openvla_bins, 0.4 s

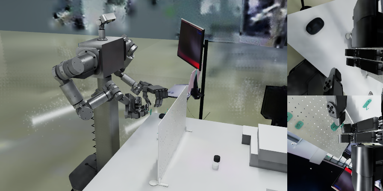R 29 104 1952, 98 5 -19, -19 49 -85, 11, tips -110 -57 137, -102 -70 133, -76 -84 132, -51 -80 43, -35 -101 42. L 78 74 2256, -8 99 15, 93 13 -33, 41, tips -108 56 142, -117 98 141, -94 115 142, -46 83 42, -29 104 40. Camera 1015, 0 -94 -34

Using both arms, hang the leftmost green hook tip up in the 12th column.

166 98 92 121 126 118 16 128 128 128 128 128 128 128 128 128 128 128 128 128 128 128 128 128 128 128 128 128 61 128 128 128 128 128 128 128 128 128 128 128 128 128 128 128
